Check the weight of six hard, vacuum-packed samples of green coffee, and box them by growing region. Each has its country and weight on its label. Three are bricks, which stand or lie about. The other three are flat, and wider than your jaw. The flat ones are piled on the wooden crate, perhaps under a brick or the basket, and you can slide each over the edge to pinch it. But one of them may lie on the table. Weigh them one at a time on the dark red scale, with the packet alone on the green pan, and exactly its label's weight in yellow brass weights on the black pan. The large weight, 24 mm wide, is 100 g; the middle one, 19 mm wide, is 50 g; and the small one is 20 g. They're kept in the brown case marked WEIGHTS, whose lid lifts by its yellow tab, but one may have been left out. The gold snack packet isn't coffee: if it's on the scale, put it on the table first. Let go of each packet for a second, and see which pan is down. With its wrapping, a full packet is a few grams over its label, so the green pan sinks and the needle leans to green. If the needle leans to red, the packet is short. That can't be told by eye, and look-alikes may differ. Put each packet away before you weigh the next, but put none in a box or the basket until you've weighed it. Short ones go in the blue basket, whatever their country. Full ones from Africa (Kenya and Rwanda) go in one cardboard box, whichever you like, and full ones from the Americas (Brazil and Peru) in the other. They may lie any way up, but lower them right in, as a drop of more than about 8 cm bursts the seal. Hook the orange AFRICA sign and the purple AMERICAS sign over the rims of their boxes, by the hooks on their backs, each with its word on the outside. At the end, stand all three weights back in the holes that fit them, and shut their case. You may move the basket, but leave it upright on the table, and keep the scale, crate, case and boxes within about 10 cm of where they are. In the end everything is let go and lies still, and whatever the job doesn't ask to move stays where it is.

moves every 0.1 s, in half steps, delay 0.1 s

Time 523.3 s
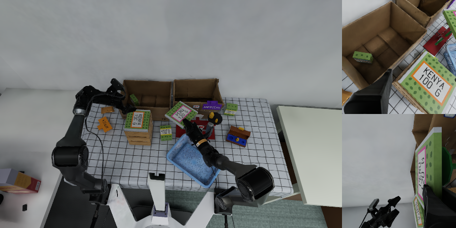C557 R522706371455511589504599490010 L451693389559573534563486423100

R514524503508506503491
R506510502510502503491
R504502500508502501491
R504498498504500502540
R504496498504500500540
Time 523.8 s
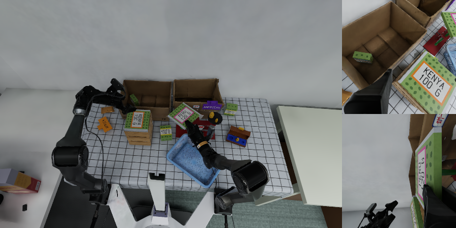C557 R523709372457508590503600493019 L451693389559573534563486423100

R504498498504500500534
R504498498504500500514
R504498498
hold
hold
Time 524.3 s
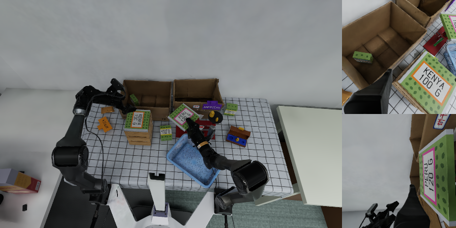C557 R524708372457506590502600494052 L451693389559573534563486423100

hold
R498508498
R498516500
R500514500
R500506500
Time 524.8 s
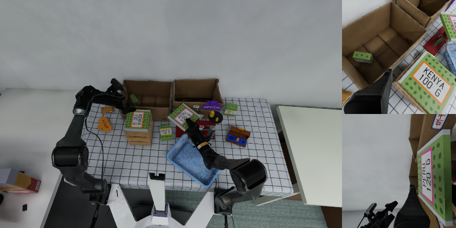C557 R524710372457507590503600494052 L451693389559573534563486423100

hold
hold
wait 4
R500506504 L504534496493500509500
R501510508 L507568491488498519500
R500508506498500500460 L507594489486498521500
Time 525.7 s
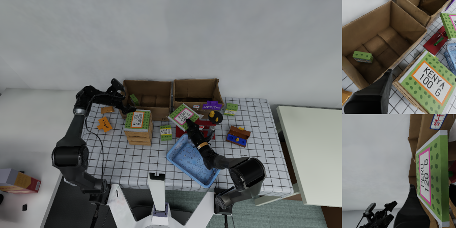C557 R524711372457507590504600494052 L452696389557576532562486423100

R500502504498500502460 L503606494490498519500
R498498502498500502462 L503580494495498512500
R498498502498500502481 L507552491499498508500
R498502502498500500491 L505524494
R498502502498500500491 L502512498
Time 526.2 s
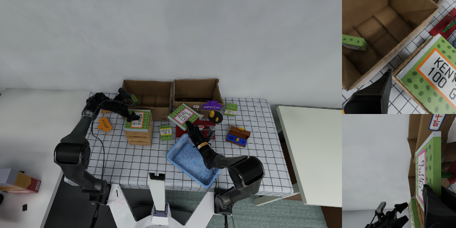C557 R524711372457507590503600494010 L454711386550582527564486425100

R498502502498500500491
hold
R500472502500502500491
R502442504502502498491
R512416527505508486491
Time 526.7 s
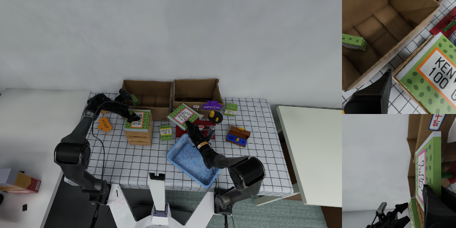C557 R524709373457509590504600492010 L454711386550582528565486425100

R518402551510514473491
R530398576509518457491
R539392589506518449491 L502496500
R542402593495510444491
R538414593487502443491
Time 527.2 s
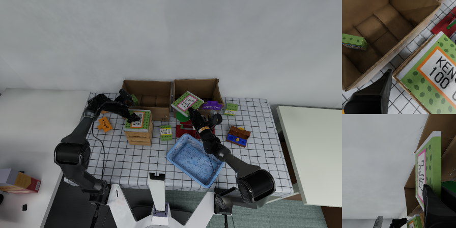C557 R529693388469521593531594490010 L454711386549582528564487425100

R529428588483488441491
R523444584481478441491
R515462581484462447491
R507472580486450453491
R494494575489436459491
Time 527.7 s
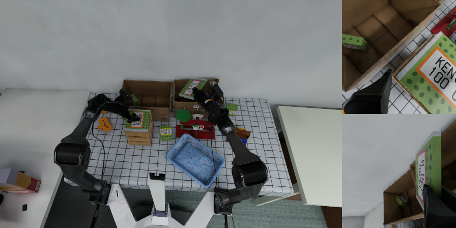C557 R533684406466546582567573486010 L454711386549582528564488425100

R490516569491430463491
R485552563488440471491
R479578558484452479491
R476596550479468486491
R476602544477474486491
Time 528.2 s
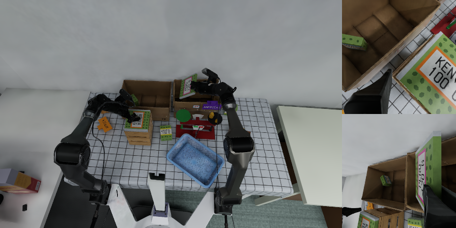C557 R530699420449565556581559506010 L454711386549582528564488425100

R483606536479480486491
R484608529479482486491
R488604521479486488491
R487600515479486490491
R491576511487490493491
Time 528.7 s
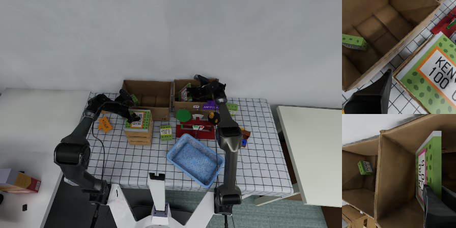C557 R529726425450579535586551506010 L454711386549582528564488425100

R493552507496494496491
R493518507
R493492509508498501491
R491488509508500501491
R493488507506500502491
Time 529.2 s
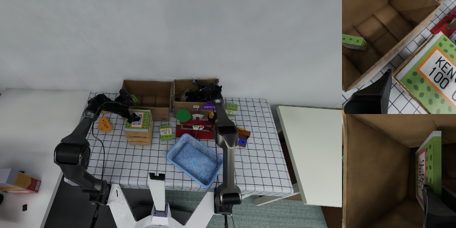C557 R529734425451582530587549506010 L454711386549582528564488425100

R493488507506502502491
R493488507506502502491
R492490505
R494488504
R496488502
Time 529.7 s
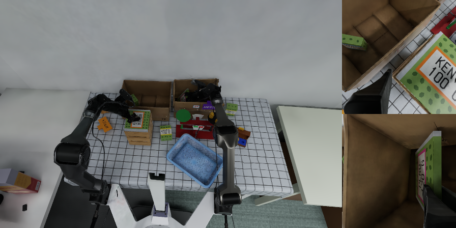C557 R529734426452581532587549506010 L454711386549582528564488425100

R498490502
R498490502
R498490502
R500492502
R500494502
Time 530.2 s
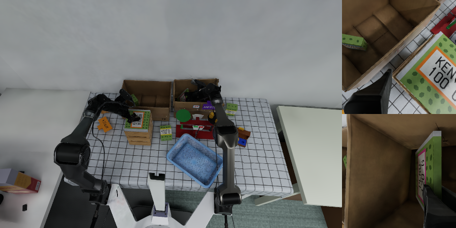C557 R528733426451581532587550506010 L454711386549582528564488425100

hold
hold
hold
hold
hold
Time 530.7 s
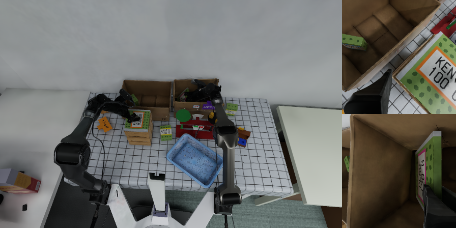C557 R528733426451581533587550506010 L454711386549582528564487425100

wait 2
R500502498500500500540 L502498496
R500502498498500500540 L503498494
R500502498498500500532 L507498489
R502510498498498500512 L507502489
R509480491500500502500 L507506487
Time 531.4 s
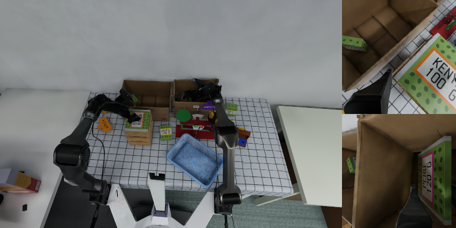C557 R528731426451580534586550507051 L455710386549582529564488424100

R517446485502502502500 L509510485
R514394479515510509500 L511510483
R514356475525516514500 L510510481
R515342469532522517500 L514512477
R519342464536524519500 L514512475
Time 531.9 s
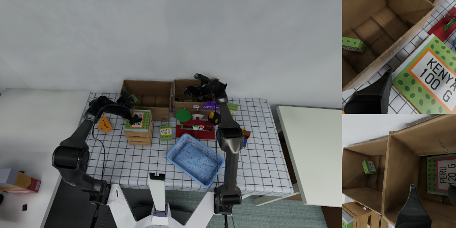C557 R529709422448572546583555508051 L457710383549582530564489424100

R528374456531524513500 L516512475
R534402449527522508500 L516512475
R549448434517518491494 L516512475
R562482419510516477494 L514512475
R582522399505514457488 L514512475
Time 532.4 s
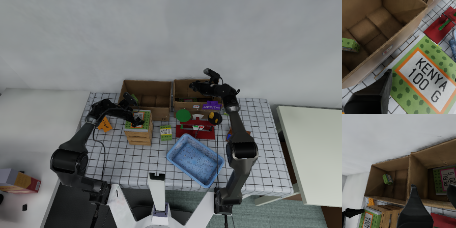C557 R534687409453560565583556508046 L460710380549582530564489424100

R597548384502512446491 L514512475
R606558375503510438488 L516512475
R610558371505508435492 L516512475
R601554383505506439493 L510512481
R592552394506504445500 L503512488
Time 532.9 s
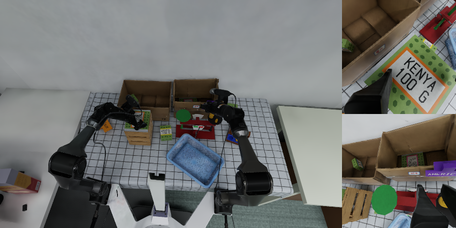C557 R553695382482570569598519506028 L464710376549581530564489424100

R570548422503504460500 L494494498
R552542444502504472500 L486476505496500498500
R532528473501502484500 L470456529499500492500
R519516490499502492500 L456446548501498488500
R512508499 L448448556505502486500
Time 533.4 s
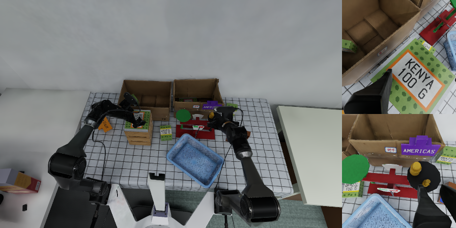C557 R561701370495571570600502505027 L459703380551580533565489425100

R510508501 L450454556505504484500
R510508501 L459466543503506486500
R510508501 L471476533503506488500
R508508501 L485490515499504492500
R504506502 L497500506498504496500
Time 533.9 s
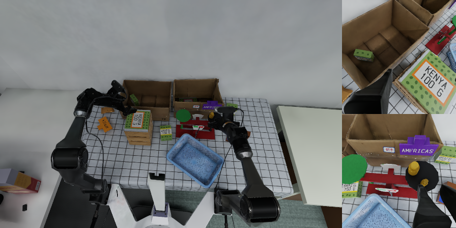C557 R562701371496571570600501505027 L451694389557573537564488424100

R502504500 L502506500496504496500
R500504500 L502508500496504496500
L502508500
L502508500
L502506500
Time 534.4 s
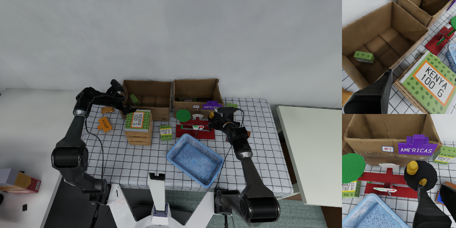C557 R563702370497571570600500505027 L451695390558573535563487424100

hold
hold
hold
hold
R499520516 L506530496498498506500
R499540532 L511560491495498512500
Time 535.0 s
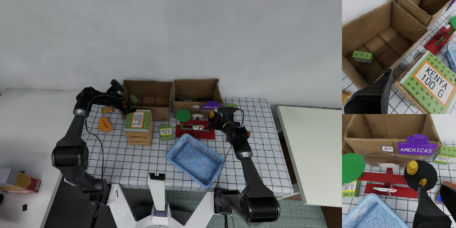C557 R563702371497572570600500505027 L451695389559573534563485424100

R499546538 L511584487493498513500
R499542534 L505590492497496512500
R498522522 L505568492499496508500
R499508510 L507546489500498506500
R498498504 L507524493
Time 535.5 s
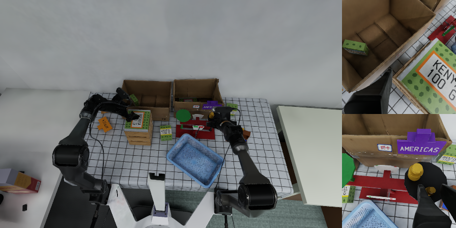C557 R563710377497572569600500505027 L453709387554578532564486425100

L504512496
L502504498
hold
hold
hold
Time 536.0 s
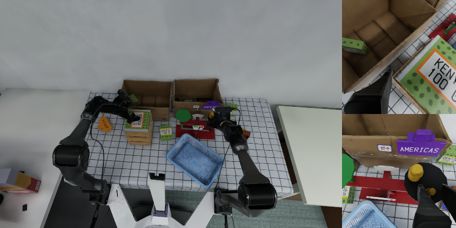C557 R563710377497572570600500505027 L454711386554578532564486425100

hold
hold
hold
hold
hold
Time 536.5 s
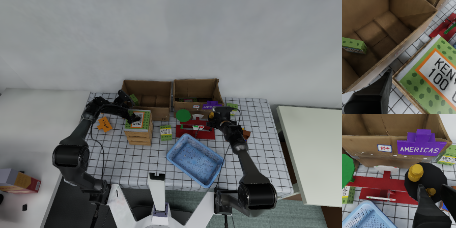C557 R563710377497572570600500505027 L454711386554578533565487425100

hold
hold
hold
R500498500500500500480 L502502496
R500500500500500500480 L503502494
R500500500500500500492 L505500494
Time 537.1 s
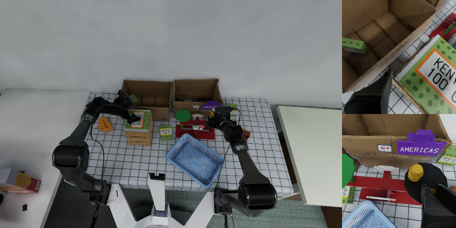C557 R563710377497572570600500505008 L454711386554578532565487425100

L507500493
L507502491
L509502489
L511504485
L513504483
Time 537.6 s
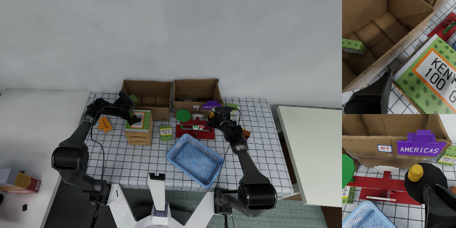C557 R563710377497572570600500505008 L456711384553578534564489424100

R500474500 L515504483
R500450498 L515504483
R516446495502504498500 L515504483
R533454489503506494500 L513504483
R568486478503516490500 L513504483
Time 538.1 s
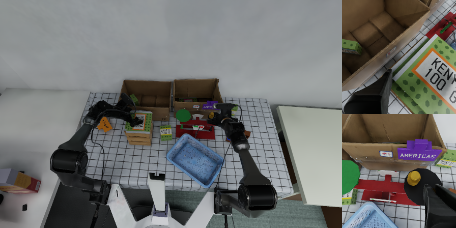C557 R564703377498571570600500504008 L458711381553578534564489424100

R598512472503522486500 L513504483
R616560468499530490500 L515504483
R620594470496536496500 L515504483
R620614468496540500500 L513504483
R618626466496542504500 L513502483
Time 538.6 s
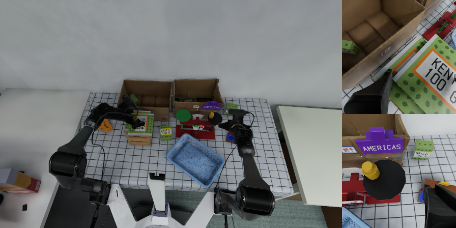C557 R585715372515572568598495483008 L461711379553578534564489424100

R615626462498544506500 L513502483
R613622459502544506500 L513502483
R598610470506538505500 L513504483
R585598483508532503500 L513504483
R554578498508518501500 L509504487
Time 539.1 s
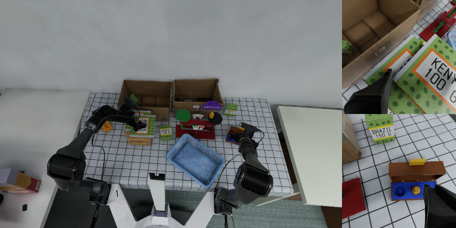C557 R607740365531573561590499456008 L463711376553578534564489424100

R530566504506510500500 L505502492
R512540501 L498484502
R504520498 L491466511498498498500
R502506494 L473448532501498492500
R501504492 L456438552505498488500
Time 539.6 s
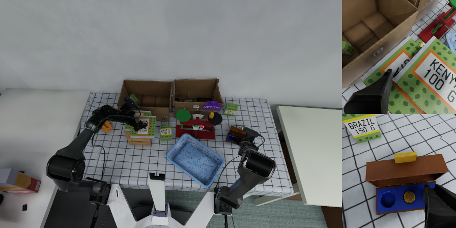C557 R610748366534571561588500452008 L462707377554577534565488425100

R499506492 L449438562507500485500
R499506492 L451444562507504483500
R502504494 L462458547505504486500
R502502496 L471468535505504488500
L486482519501504492500
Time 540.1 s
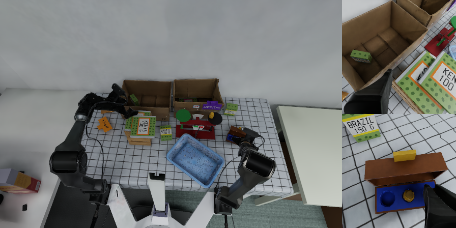C557 R610748366534572561588500452008 L452696388559570540565488425100

L497492510500504494500
L500498504
hold
hold
L502500504
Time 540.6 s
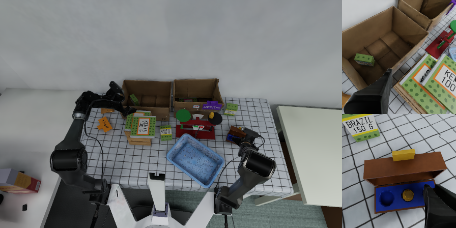C557 R610748365534572561588500452008 L451695389561569540564488424100

hold
hold
hold
hold
hold
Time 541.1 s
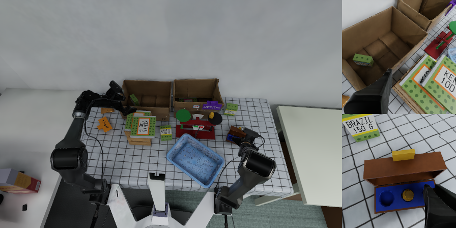C557 R610748365534572561588500452008 L451695390562568539563486424100

R498508500
R498516500
R498522500
R498524502
R496518500
R496510500
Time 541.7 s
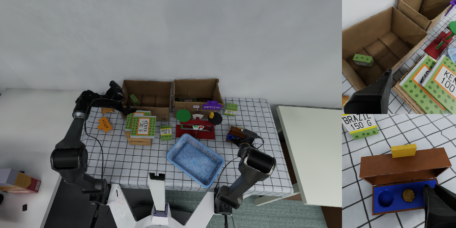C557 R610752366534572561588500452008 L451695390562568539563486424100

R496504500
R496502500
R496502500
R496502500
hold
R498502500498498500515
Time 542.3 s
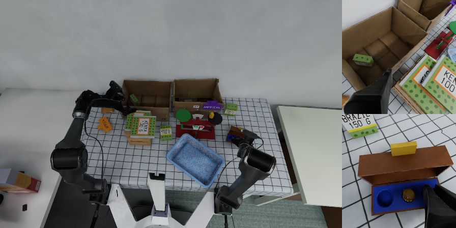C557 R610752366534571561587500452008 L451695390562568539563486424100

R498502500498498500515
R498502500498498500509
hold
hold
hold
hold
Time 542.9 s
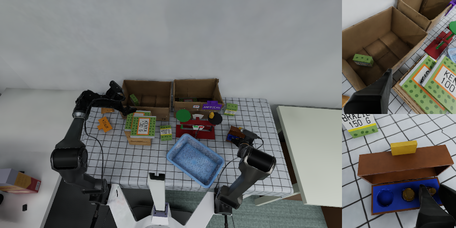C557 R610752365534572561587500452022 L451695390562568539563486424100

hold
R492474501502498500500
R484448499504498502500
R448428500517496509500
R414420505527496514500
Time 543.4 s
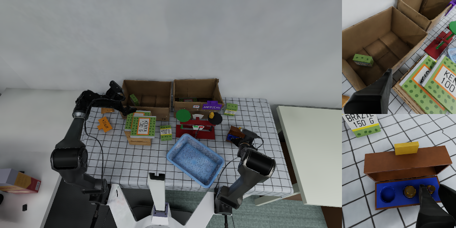C557 R607747365532571562588501453022 L451695390562568539563486424100

R372434502534488523505
R347448498537480529505
R335462497535472535506
R332464502535466535500
R330462502531460540505
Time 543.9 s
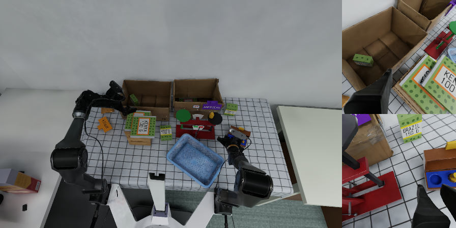C557 R577738365508561579592527470030 L451695390562568539563486424100

R329458498530458542500
R327452494524458548500
R327446490521460555500
R330440486513462563506
R332438484508464570506
